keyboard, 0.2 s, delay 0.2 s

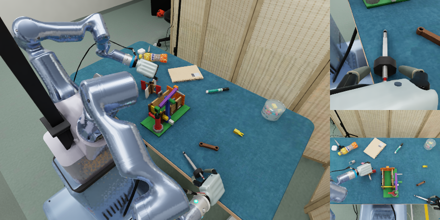R 144 752 333, -38 56 74, 89 0 45, 49, tips -6 62 135, -4 131 142, -12 86 85, -30 85 81, -49 91 78. L -75 688 895, 23 87 43, 90 -2 -45, 15, tips -8 75 133, -6 116 139, 5 86 86, 23 87 81, 41 93 79. Camera 780, 0 73 68, 100 0 0

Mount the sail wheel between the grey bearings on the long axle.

R> z6 L> z4
